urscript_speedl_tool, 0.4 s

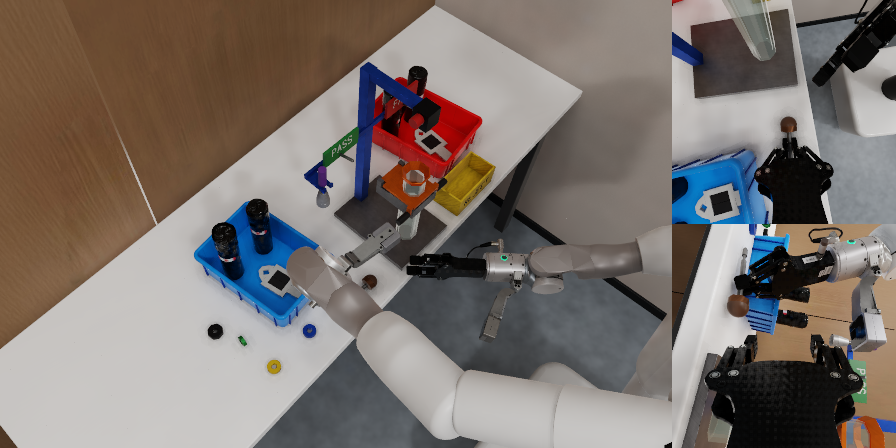R 157 1104 620, -100 0 4, -1 -98 -17, 54. L 49 1171 597, 29 90 33, 68 5 -73, 8. Camera 1183, 0 84 55, 100 0 0

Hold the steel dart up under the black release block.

speedl(in_tool([0.000, 0.000, 0.000, 0.00, 0.00, 0.00]), a=5) # right
rq_move(65) # right
speedl(in_tool([0.012, 0.003, -0.031, 0.00, 0.00, 0.00]), a=5) # left
rq_move(255) # left
